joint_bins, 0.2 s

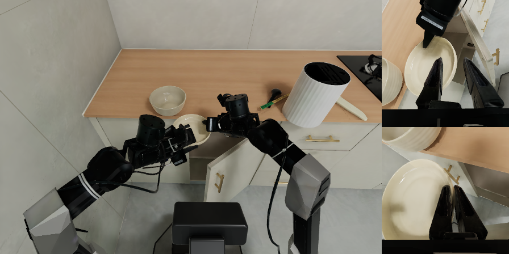R joints 33 117 -122 38 7 25, 410 -30 247, 62 59 -52, 40 -80 -44, 9. L joints -44 97 -101 30 -6 34, 286 20 294, 56 -70 -44, -81 -35 -47, 32. Camera -64 20 753, 66 1 -75, 0 -100 -1

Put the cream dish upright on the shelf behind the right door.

128 128 128 128 128 128 0 127 131 125 129 128 128 76
